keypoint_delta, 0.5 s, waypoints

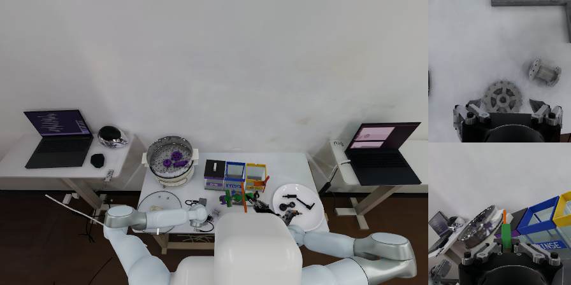R 169 1078 519, -62 17 76, 66 64 40, 14. L -76 1315 484, 4 96 26, 99 0 -14, 89. Camera 1339, -1 77 64, 100 1 0

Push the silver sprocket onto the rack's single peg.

R500500500509509506491491495 L497510502442500507560500492
